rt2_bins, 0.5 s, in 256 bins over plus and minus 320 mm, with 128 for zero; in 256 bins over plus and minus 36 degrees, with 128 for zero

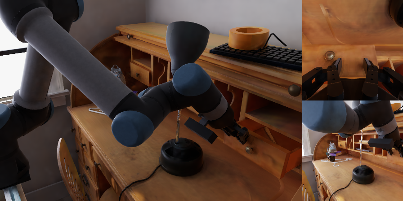R 612 -424 225, 67 0 -74, 0 100 0, 44. Camera 68 -836 622, 48 78 -41, 85 -52 0

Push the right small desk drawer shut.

0 138 128 128 128 128 128 123
